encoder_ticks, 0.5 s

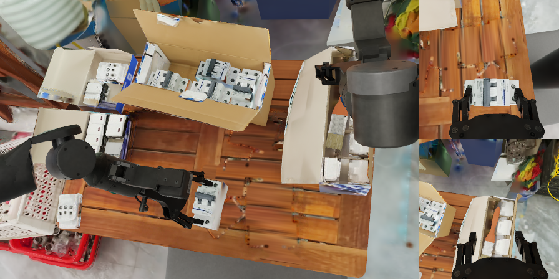R joints 75 68 -100 -122 113 18 -52, 427 -228 225, 57 5 -82, 8 -100 0, 61. L joints -45 50 94 -102 -23 14 -33, 237 35 71, -12 -61 -78, -98 17 1, 66. Camera 126 -187 839, 28 26 -92, 6 -97 -25
2898,2820,907,658,3338,2255,1451,61,1536,2618,3113,891,1790,2209,1673,66

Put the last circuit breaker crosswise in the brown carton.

2898,2820,907,658,3338,2255,1451,60,1485,2511,3125,811,1853,2569,1666,66
